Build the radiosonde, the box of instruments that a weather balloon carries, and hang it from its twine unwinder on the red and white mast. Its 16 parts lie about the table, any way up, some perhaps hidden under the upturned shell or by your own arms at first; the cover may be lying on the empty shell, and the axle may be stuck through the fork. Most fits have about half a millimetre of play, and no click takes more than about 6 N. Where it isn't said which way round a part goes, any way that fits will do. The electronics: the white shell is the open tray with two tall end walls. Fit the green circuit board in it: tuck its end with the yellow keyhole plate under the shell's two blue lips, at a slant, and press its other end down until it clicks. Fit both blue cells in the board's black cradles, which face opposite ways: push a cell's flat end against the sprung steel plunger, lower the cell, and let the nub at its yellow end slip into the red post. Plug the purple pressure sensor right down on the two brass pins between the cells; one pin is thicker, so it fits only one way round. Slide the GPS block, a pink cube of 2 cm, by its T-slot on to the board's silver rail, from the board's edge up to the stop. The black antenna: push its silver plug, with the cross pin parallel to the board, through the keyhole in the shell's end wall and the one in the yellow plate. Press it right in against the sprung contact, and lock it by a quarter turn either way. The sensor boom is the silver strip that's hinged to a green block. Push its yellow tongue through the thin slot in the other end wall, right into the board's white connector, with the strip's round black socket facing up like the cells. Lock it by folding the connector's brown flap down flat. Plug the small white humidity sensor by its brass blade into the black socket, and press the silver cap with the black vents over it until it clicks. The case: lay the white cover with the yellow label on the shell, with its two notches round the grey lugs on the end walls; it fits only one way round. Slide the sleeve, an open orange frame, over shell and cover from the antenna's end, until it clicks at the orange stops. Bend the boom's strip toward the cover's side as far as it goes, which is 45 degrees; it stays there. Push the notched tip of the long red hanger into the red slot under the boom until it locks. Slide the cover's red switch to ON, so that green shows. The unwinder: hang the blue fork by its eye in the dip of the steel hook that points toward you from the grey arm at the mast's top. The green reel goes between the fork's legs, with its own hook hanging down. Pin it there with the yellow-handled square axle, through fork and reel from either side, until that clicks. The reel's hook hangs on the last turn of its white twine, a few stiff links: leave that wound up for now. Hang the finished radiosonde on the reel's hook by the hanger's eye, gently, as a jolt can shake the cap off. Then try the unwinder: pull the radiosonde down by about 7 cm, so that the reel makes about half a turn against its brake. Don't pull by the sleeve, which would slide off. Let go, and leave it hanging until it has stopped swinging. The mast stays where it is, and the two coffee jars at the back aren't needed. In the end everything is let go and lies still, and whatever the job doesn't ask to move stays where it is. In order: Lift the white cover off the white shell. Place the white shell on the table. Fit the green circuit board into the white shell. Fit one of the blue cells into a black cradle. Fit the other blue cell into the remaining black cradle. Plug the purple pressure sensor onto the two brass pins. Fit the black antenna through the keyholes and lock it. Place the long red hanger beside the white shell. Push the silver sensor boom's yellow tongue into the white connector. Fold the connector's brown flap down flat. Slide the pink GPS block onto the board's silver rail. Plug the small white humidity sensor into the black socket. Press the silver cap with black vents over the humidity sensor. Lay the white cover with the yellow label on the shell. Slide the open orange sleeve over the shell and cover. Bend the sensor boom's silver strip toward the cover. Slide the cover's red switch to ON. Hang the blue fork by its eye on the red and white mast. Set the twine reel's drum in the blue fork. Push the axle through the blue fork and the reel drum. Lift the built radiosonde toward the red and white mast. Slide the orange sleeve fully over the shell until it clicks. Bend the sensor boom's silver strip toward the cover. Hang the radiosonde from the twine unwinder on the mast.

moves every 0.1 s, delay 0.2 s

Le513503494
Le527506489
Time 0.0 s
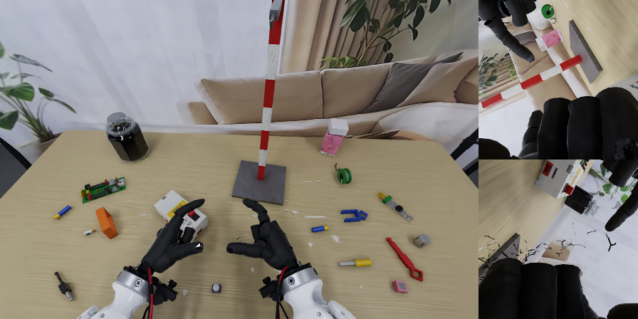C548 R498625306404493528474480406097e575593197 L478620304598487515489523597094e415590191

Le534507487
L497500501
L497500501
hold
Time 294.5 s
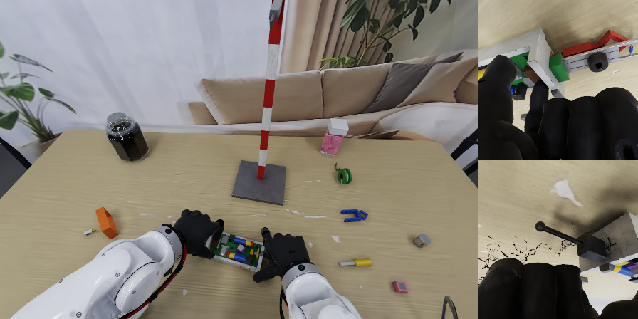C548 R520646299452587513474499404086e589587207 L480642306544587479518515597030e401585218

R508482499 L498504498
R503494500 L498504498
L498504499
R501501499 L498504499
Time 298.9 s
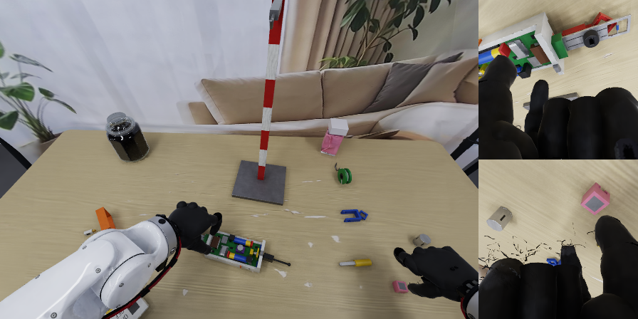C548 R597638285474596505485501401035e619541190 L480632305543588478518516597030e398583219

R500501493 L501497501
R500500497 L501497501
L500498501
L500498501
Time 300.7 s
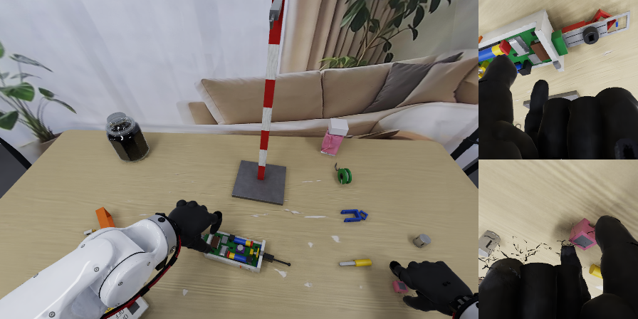C548 R598649282473596505485501401035e618546192 L480631306543587478518516597030e398583219

R498505501500501500489
R496505501500501500489
R498503501500500500473
R500501500500500500479
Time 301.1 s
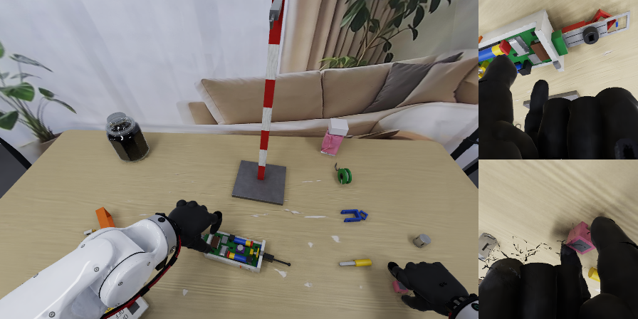C548 R597650282473596506485501401027e618547192 L480631306543587478518516597030e398583219

R502500500500500500485
R502500500500500500485
R502501500500501500485
hold
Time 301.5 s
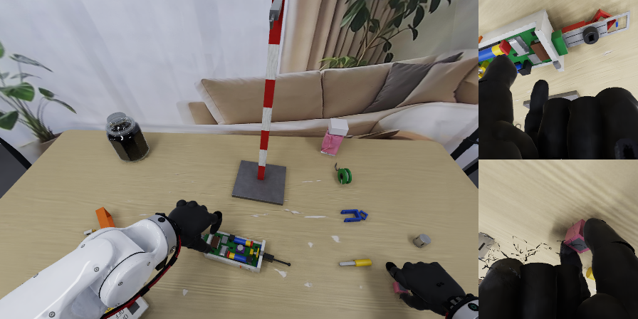C548 R597651282473596506485502401021e617549191 L480631306543587478518516597030e398583219

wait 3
Re494508490
Re487517480
Re483521476
Re481522477
Re479522479
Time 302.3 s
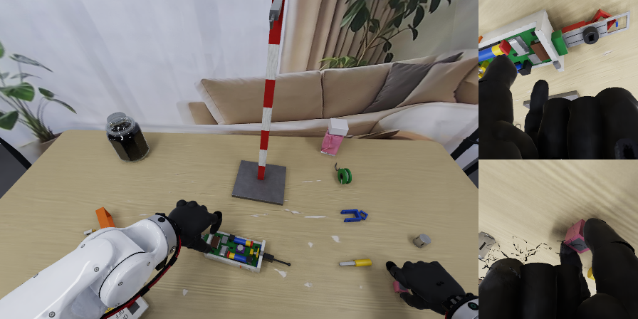C548 R597651283473596506485502401021e614553187 L480631306543587478518516597030e398583219

Re474526477
Re472526479
Re475522484
R502500499
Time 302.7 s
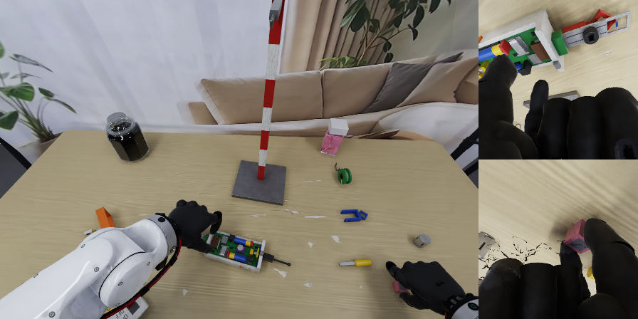C548 R597651283473596506485502401020e607560179 L480631306543587478518516597030e398583219

R502500498
R502500498
R502501498
hold
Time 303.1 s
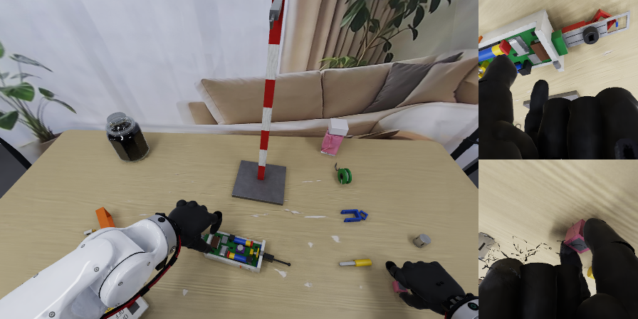C548 R597651283472596506484502401020e602565177 L480631306543587478518516597030e398583219

hold
hold
Le510508491
Le520515483
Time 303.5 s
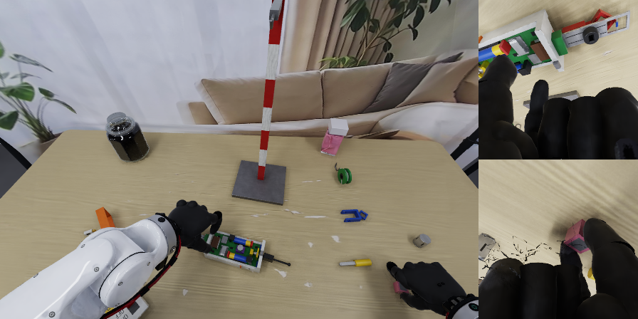C548 R597651282473596506484502401020e602565176 L480631306543587478518516597030e399584219

Le526518480
Le528518479
Le533518478
L497502500e537518477
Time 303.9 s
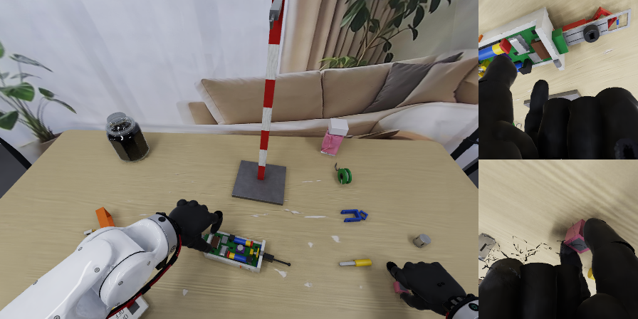C548 R597651282473596506484502401020e602565176 L480630306543587478519515597030e405588214

L496503499e540517477
L495504499e542515478
L495504498
L496504498
